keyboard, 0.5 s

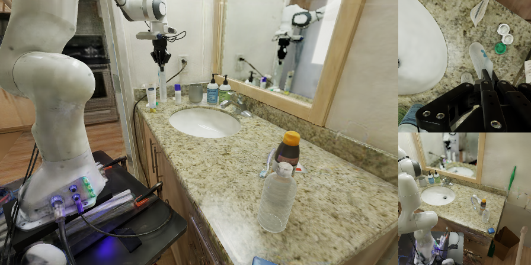R -201 166 1096, -1 100 0, -81 0 59, 5. Camera 382, 1 45 90, 100 -1 0

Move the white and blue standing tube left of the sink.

> a26 f27 s6 x5
